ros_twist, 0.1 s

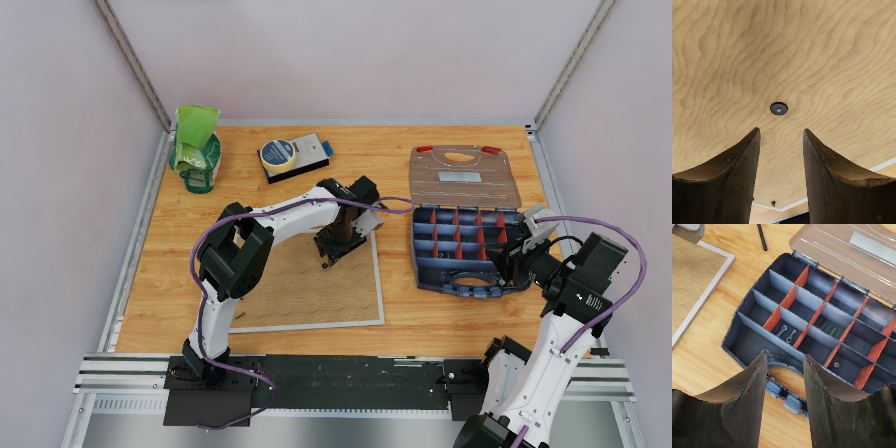R 208 -291 225, 79 47 -40, 51 -86 1, 30. L 270 53 50, 4 -2 -100, -81 -59 -2, 30. Camera -155 14 969, 49 2 -87, 1 -100 -2

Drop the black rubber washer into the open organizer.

right_twist: {linear: {x: 0.000, y: 0.000, z: 0.000}, angular: {x: 0.00, y: 0.00, z: 0.00}}
right_gripper: {position: 0.030}
left_twist: {linear: {x: 0.000, y: -0.029, z: -0.005}, angular: {x: -0.12, y: 0.00, z: -0.05}}
left_gripper: {position: 0.030}
